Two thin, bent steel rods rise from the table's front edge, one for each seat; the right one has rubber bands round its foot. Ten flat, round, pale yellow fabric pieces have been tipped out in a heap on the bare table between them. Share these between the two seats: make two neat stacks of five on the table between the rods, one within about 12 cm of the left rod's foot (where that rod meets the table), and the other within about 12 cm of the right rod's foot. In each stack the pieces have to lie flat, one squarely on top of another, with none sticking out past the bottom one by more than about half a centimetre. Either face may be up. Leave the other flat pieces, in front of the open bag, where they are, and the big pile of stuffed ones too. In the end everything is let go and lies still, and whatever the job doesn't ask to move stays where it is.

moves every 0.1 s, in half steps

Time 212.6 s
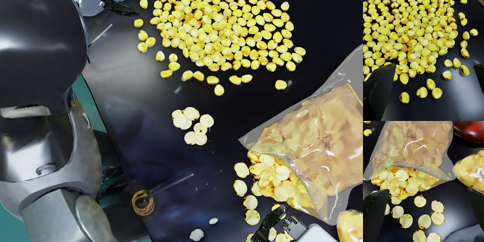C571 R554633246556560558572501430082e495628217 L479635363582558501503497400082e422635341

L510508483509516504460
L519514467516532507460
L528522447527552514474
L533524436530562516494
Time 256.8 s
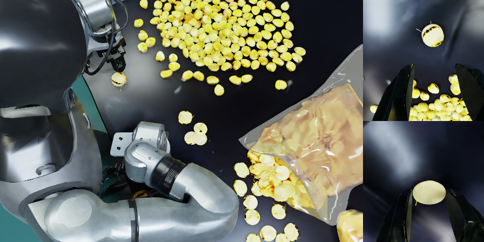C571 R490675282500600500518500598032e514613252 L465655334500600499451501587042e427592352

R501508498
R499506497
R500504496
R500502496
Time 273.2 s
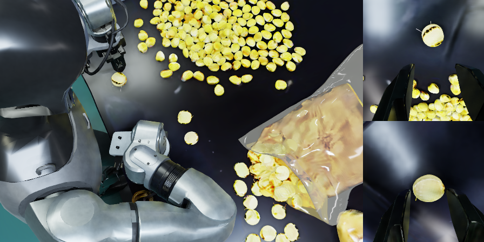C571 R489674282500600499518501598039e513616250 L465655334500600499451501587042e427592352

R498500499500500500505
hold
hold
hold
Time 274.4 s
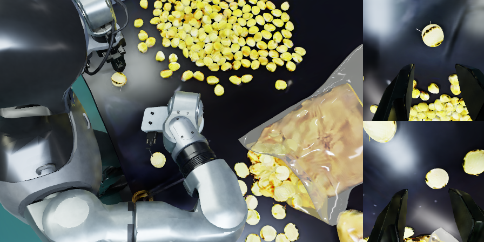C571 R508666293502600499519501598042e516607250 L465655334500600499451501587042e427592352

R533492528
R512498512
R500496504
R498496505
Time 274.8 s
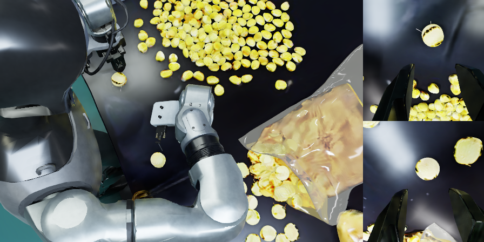C571 R511666295501600498519501598042e516605252 L465655334500600499451501587042e427592352

R498496505
R500496504
R500496504
R501498503
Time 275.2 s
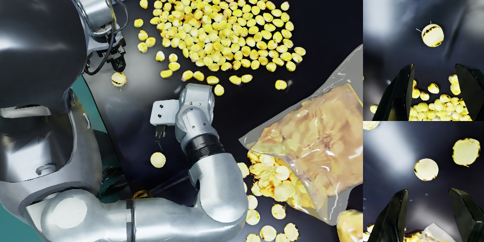C571 R510665296501600499519501598042e516605252 L465655334500600499451501587042e427592352

hold
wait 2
R496522500
R492542499
R494550495
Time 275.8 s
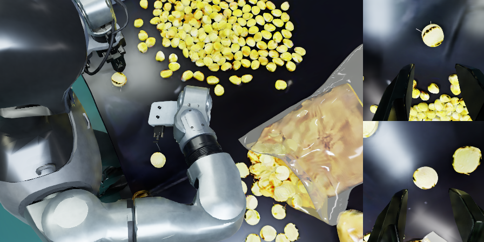C571 R509669296499600500518501598042e515607253 L465655334500600499451501587042e427592352

R498546495
R502536496
R502530496
R503522497
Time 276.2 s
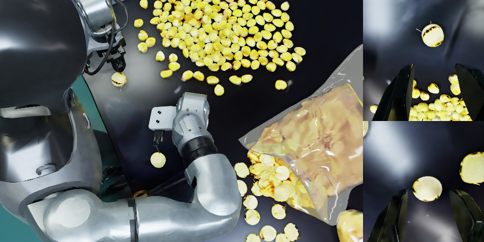C571 R509675296500600500519500598042e514610254 L465655334500600499451501587042e427592352

R502516496
R502510496
R500508496
R499506497
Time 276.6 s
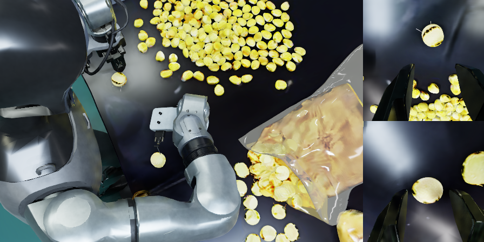C571 R509676296500600500520500598042e514611254 L465655334500600499451501587042e427592352

R499506497
R499504497
R497504497
R497504497
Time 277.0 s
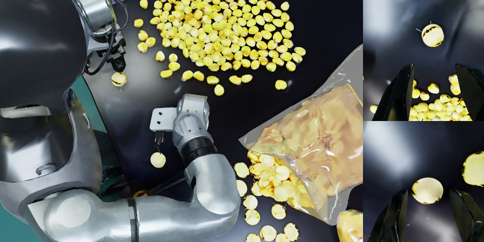C571 R509676296500600500519500598042e514611254 L465655334500600499451501587042e427592352

R497502497
R497502497
R497502497
hold
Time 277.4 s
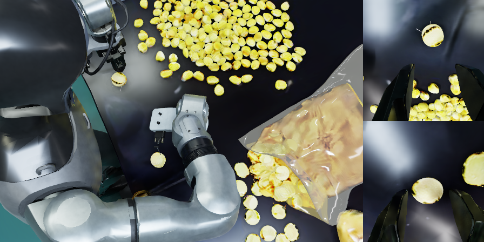C571 R509676296501600500519500598042e514611254 L465655334500600499451501587042e427592352

hold
hold
R498502499499500502484
R498502499499500502484
R501502498499500502491
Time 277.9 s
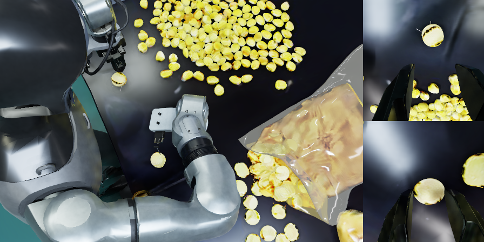C571 R509676296501600500518500598031e514611254 L465655334500600499451501587042e427592352

R501502498500500500495
R501502498500500500495
R501502498500500500495
R501502498499502502505
hold
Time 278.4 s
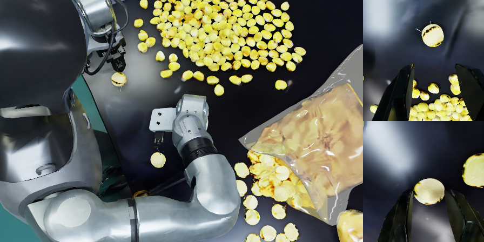C571 R509676296500600500518500598031e514611254 L465655334500600499451501587042e427592352

R501488498
R501474498
R477460483
R459448475
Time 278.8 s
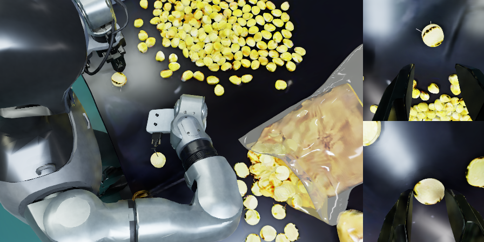C571 R506673293499600498518502598031e515610252 L465655334500600499451501587042e427592352

R426460451
R406476440
R422500445
R447514461
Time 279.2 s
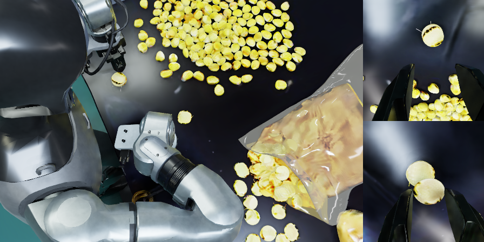C571 R491670283498600498518502598031e515611250 L465655334500600499451501587042e427592352

R479518484502502495500
R495516496
R505510502
R505506502
